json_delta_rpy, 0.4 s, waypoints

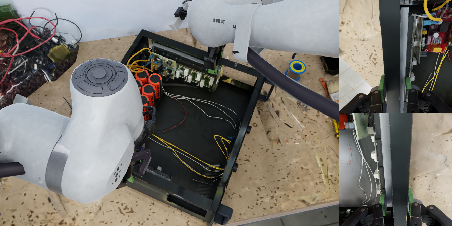R 697 -189 102, -3 -4 -100, 83 -55 -1, 37. L 443 69 116, 0 0 -100, 84 -54 0, 34. Camera 204 30 771, 48 -9 -87, -19 -98 0

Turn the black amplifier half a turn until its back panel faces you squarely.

{"right": {"position": {"x": 8.7, "y": 14.6, "z": 26.7}, "rotation": {"roll": 0.6, "pitch": -1.2, "yaw": 0.1}, "grip": 0.00}, "left": {"position": {"x": -6.3, "y": -14.2, "z": 26.4}, "rotation": {"roll": -0.1, "pitch": -0.5, "yaw": -0.3}, "grip": 0.00}}
